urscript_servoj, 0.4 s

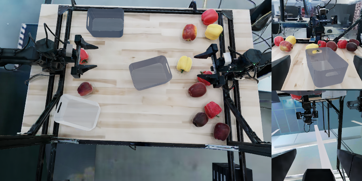R joints 16 1 2 4 12 5, -34 -224 217, -8 99 9, -99 -9 10, 80. L joints -1 4 2 0 -2 -1, 2 217 199, 2 -100 -1, -100 -2 3, 80. Camera -309 25 959, 21 1 -98, 3 -100 0
servoj([0.2848, 0.0124, 0.0265, 0.0645, 0.2175, 0.0802]) # right
rq_move(0) # right
servoj([-0.0167, 0.0668, 0.0345, 0.0046, -0.0317, -0.0149]) # left
rq_move(0) # left

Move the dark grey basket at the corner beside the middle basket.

servoj([0.2843, 0.1483, 0.1375, -0.1861, 0.1827, 0.1409]) # left
rq_move(127) # left
